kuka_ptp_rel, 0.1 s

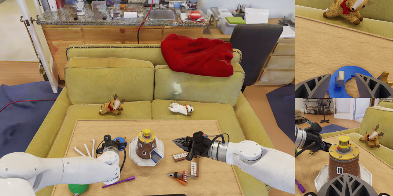R joints 19 -12 -52 -104 74 -15 28, 462 -148 246, 50 80 -34, 85 -53 0, 0. L joints 15 -53 29 -94 -113 -27 51, 585 158 90, 82 5 -56, 16 -97 15, 31. Camera -36 18 979, 73 -5 -68, -5 -100 2

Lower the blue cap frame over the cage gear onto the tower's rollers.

L: PTP_REL {A1 0.46, A2 -0.47, A3 -0.13, A4 1.16, A5 -0.19, A6 0.10, A7 -0.73}
L: GRIP(30.1)
